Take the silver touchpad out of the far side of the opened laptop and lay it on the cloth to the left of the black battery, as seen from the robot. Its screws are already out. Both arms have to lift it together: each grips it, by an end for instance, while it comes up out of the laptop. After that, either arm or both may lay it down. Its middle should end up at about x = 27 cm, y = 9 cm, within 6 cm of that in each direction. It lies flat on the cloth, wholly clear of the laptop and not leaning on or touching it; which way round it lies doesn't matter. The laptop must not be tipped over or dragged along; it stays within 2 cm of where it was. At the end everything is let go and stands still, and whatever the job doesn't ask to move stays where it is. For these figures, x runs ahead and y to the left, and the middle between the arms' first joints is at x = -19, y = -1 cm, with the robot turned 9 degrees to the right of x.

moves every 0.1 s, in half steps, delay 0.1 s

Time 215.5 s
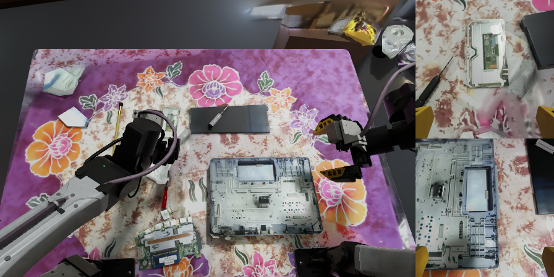C569 R567631289429570500500501600093 L464648306507577564599502487084

L502472506506500496500
L502478506506500496500
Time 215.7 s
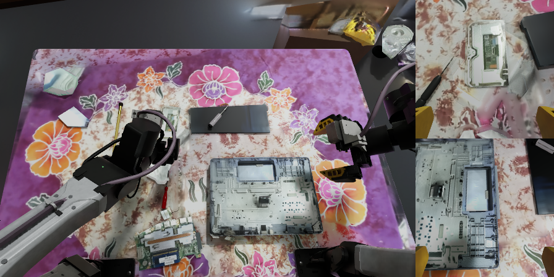C569 R567631289429570500500501600093 L464646306508576564599501487084

L502486506
L502490506
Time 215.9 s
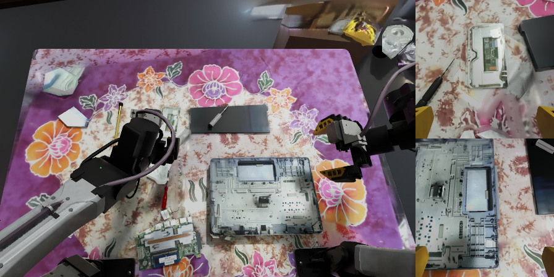C569 R567631289429570500500501600093 L464645306508575565599501487084

L502492506
L502492506
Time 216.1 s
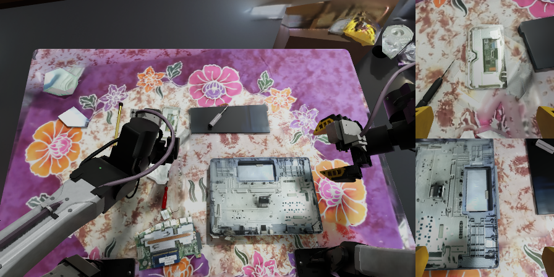C569 R567631289429570500500501600093 L464645306508575565599501487084

L500496504
hold
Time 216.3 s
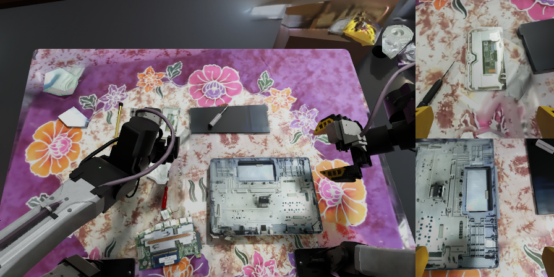C569 R567631289429570500500501600093 L465644306508575566599501487084

hold
hold
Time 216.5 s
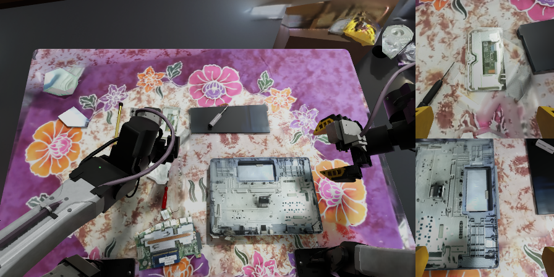C569 R567631289429570500500501600093 L465644306508575566599501487084

hold
hold
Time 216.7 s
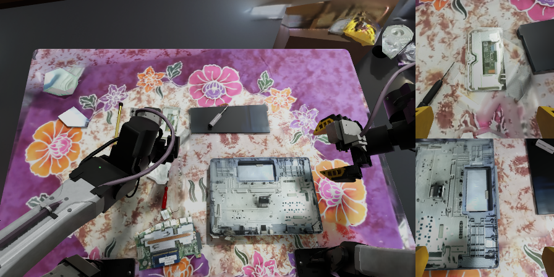C569 R567631289429570500500501600093 L465644306508575566599501487084

hold
hold
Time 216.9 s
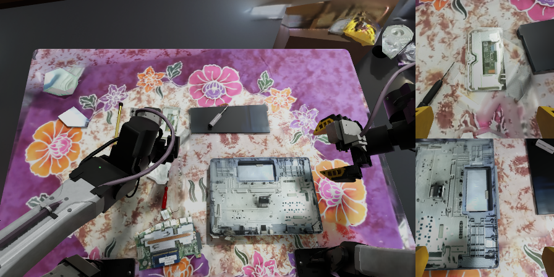C569 R567631289429570500500501600093 L465644306508575566599501487084

hold
hold
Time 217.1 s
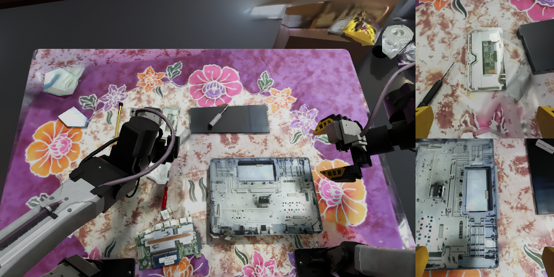C569 R567631289429570500500501600093 L465644307509575566599500487084

hold
hold
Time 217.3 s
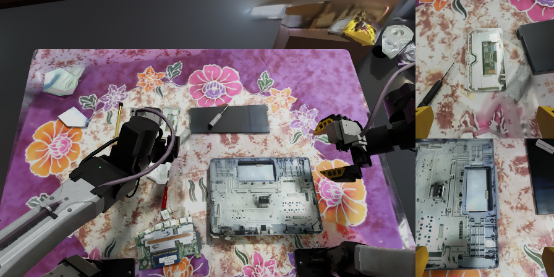C569 R567631289429570500500501600093 L465644307509575566599500487084

hold
hold
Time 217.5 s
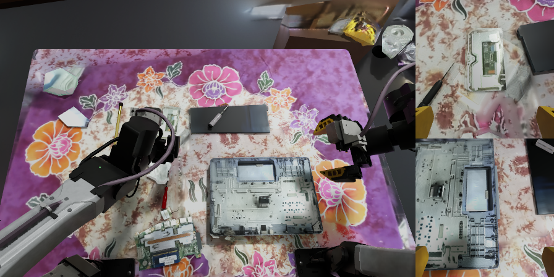C569 R567631289429570500500501600093 L465644307509575566599500487084

done
